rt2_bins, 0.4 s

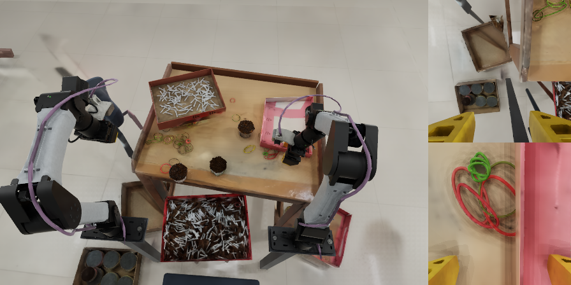R 321 -281 19, 4 37 -93, 98 -18 -3, 66. L 242 346 191, 25 -2 -97, -8 -100 0, 40. Camera -177 -38 881, 52 4 -85, 7 -100 0

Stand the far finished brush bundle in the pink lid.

0 143 154 173 111 124 136 29 128 128 128 128 128 128 146
